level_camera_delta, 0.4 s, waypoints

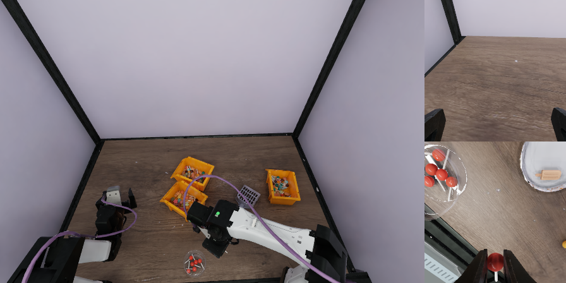R 32 758 193, 0 100 -3, 57 2 82, 13. L -383 775 395, -26 23 94, 97 5 25, 87. Camera 873, 1 75 66, 100 -1 0

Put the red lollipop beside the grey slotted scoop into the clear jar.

R415496466505484507497 L500500500500500500501
